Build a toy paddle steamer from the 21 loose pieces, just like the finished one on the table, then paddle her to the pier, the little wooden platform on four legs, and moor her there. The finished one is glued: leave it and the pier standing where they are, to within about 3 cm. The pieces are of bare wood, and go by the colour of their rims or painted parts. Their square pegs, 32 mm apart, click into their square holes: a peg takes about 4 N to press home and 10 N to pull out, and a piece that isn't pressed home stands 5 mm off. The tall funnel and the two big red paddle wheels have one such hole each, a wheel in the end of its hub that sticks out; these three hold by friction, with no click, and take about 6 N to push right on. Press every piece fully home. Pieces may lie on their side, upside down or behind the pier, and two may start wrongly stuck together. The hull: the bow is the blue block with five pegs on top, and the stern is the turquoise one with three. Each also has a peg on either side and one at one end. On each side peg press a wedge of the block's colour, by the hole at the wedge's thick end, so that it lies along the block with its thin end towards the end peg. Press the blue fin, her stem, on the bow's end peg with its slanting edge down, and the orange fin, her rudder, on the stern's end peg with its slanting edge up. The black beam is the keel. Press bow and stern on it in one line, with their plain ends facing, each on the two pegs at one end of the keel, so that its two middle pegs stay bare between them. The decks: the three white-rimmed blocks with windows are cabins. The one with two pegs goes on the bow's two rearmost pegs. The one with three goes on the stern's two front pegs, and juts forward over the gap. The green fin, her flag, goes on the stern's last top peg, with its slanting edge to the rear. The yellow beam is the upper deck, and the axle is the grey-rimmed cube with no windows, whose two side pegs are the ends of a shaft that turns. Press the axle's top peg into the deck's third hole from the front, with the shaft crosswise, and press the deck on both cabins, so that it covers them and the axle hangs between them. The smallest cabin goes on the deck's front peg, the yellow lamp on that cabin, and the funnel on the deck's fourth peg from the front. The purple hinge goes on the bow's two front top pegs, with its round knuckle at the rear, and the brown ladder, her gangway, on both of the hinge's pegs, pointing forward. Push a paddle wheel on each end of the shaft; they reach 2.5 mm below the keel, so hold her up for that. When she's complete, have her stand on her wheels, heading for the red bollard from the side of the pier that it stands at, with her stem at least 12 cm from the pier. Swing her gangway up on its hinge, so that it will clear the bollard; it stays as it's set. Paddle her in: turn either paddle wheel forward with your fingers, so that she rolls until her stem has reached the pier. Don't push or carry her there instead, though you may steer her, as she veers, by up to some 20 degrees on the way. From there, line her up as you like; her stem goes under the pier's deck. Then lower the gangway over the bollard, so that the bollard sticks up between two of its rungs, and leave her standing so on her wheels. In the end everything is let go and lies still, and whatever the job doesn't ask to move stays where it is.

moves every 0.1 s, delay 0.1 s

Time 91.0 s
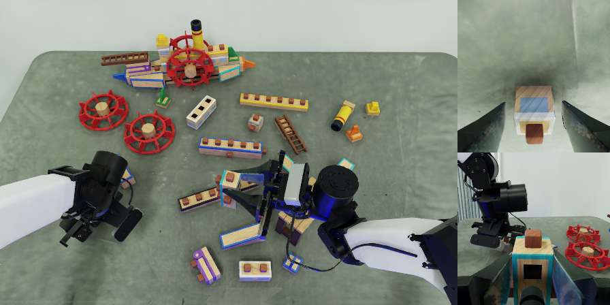C555 R496636329403503525525494597031 L419678330460589524451501413055

hold
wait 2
L503484500
L505469499
L510460497503498497513
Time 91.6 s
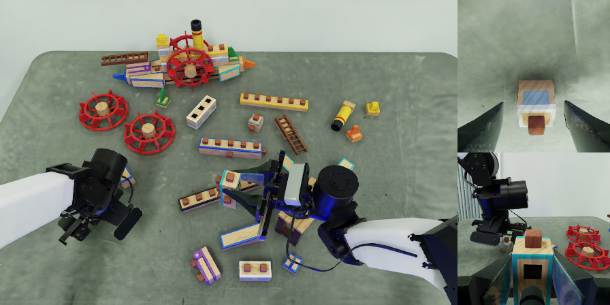C555 R496636329403503525525494597031 L420672331461589525450502414056

L513461493505495494513
L527476493511490485525
L540491494515486477519
L551503493516483469511
